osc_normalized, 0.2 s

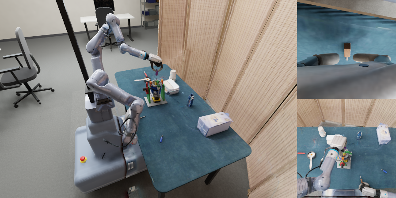R 209 -171 34, 55 14 -82, -23 97 1, 24, tips -8 109 109, -24 132 133, -28 82 82, -48 88 81, -64 89 70. L 442 7 313, -3 -24 -97, 97 -24 3, 9, tips -18 110 99, -2 122 132, 8 89 66, 27 85 67, 45 85 61. Camera 66 -923 873, 24 73 -65, 95 -32 -1

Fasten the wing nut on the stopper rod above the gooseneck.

[0.000, 0.000, 0.000, 0.000, 0.000, 0.000, 0.41, 0.000, 0.000, 0.000, 0.000, 0.000, 0.000, 0.000, 0.000, 0.000, 0.000, 0.000, 0.000, 0.000, 0.000, 0.000, 0.003, -0.008, -0.042, 0.000, 0.000, 0.000, 1.00, 0.000, 0.000, 0.000, 0.000, 0.000, 0.000, 0.000, 0.000, 0.000, 0.000, 0.000, 0.000, 0.000, 0.000, 0.000]
